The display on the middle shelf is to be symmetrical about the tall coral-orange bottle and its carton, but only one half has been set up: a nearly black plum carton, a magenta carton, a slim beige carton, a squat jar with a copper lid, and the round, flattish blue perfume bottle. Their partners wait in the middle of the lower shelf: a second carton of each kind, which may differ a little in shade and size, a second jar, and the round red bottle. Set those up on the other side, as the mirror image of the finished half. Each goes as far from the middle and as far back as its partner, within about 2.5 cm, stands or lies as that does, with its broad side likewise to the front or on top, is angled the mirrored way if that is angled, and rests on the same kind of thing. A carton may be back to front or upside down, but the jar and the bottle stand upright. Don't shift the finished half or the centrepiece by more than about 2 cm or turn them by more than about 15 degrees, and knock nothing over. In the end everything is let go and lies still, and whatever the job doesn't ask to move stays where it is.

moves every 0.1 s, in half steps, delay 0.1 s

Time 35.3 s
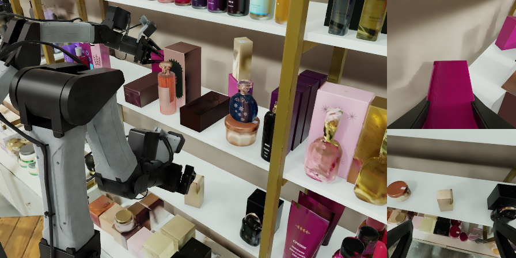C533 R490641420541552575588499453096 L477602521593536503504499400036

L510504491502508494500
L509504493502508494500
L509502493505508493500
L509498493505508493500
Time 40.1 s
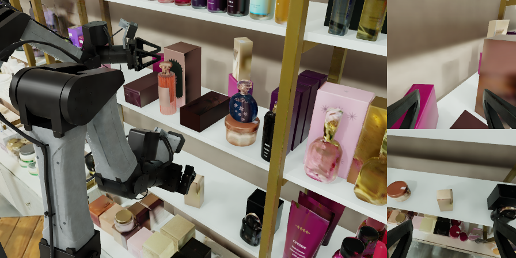C533 R490641420541552575588499453096 L472592501600499508508502400077

L474440437512498486500
L471450434512500487500
L472460437508500490500
L474462431508502490500
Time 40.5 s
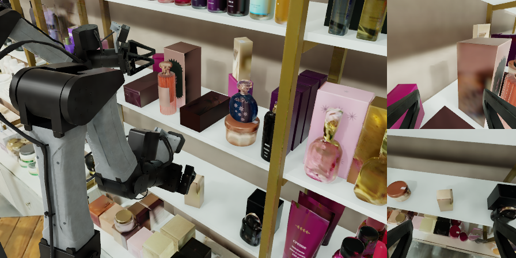C533 R490641420541552575588499453096 L469591493600497506506503400077

L473466424508504490500
L471470423507504492500
L472474420509504493500
L473478418509506493500
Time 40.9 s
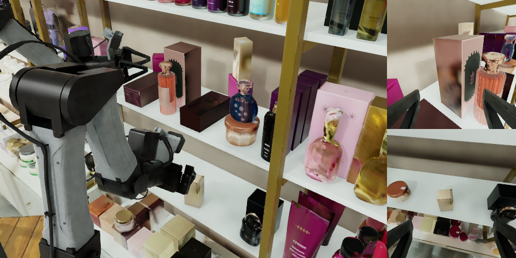C533 R490641420541552575588499453096 L466593480600498501501503400077

L472486415509506495500
L474496416510508497500
L477502417510508497500
L477508417510508497500
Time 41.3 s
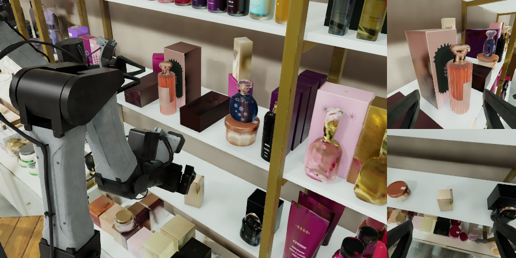C533 R490641420541552575588499453096 L463597467600501496496502400077

L482498437510506496500
L487504443510506496500
L488512445510508496500
L488526435510510497500
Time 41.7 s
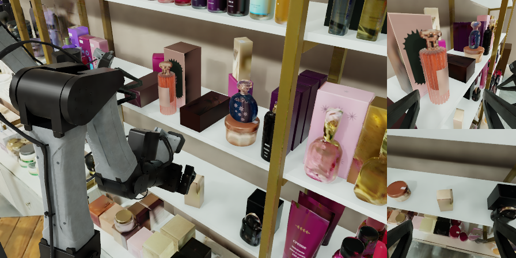C533 R490641420541552575588499453096 L461603457599503490490502401077

L491522447508508497500
L497534455507508499500
L499552461506508502500
L501570455505508504500
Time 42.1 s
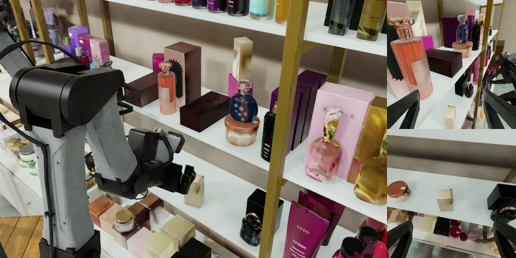C533 R490641420541552575588499453096 L461609450599505485484504401077

L499554461503508503500
L503550467506508502500
L506550474506506500500
L510560476506506500500
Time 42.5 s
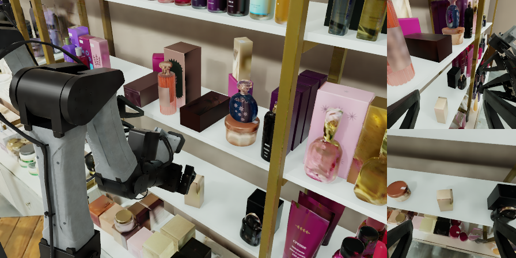C533 R490641420541552575588499453096 L462621445597510480479502402077

L515568480506508502500
L520562487507508499500
L522546494509506495500
L524550495508506497500
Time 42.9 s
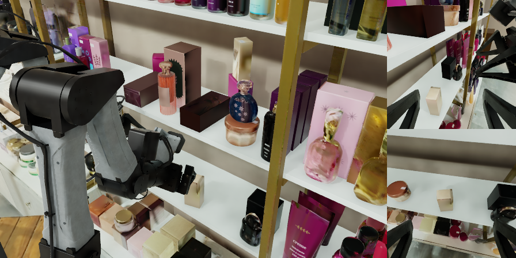C533 R490641420541552575588499453096 L465636442596514475475500403077

L525554497506504496500
L524550499506504496500
L523556501505504498500
L526558504
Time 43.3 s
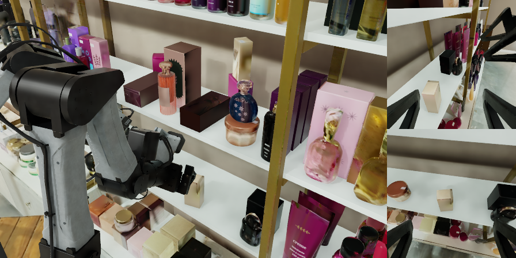C533 R490641420541552575588499453096 L468646442595516473473500404077

L527552507505502498500
L527558509
L528562511503500499500
L527560513
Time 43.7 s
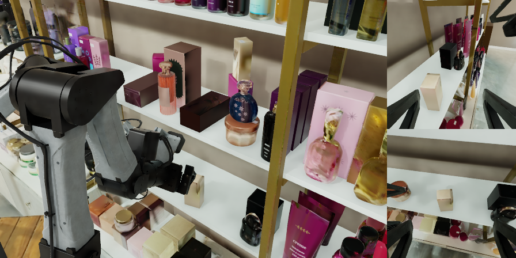C533 R490641420541552575588499453096 L474658445595516473472501404077

L526564517500498500500
L527564519
L525552519499496497500
L522554520
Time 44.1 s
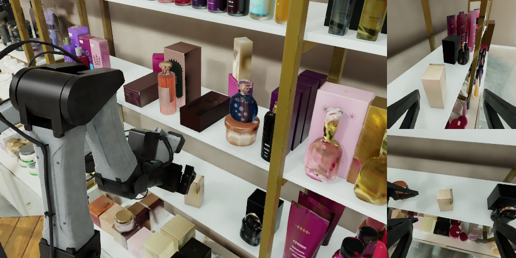C533 R490641420541552575588499453096 L478668448595516473472501404077

L518550520496494500500
L517544522496492500500
L510534517495492502500
L508530516495492502500
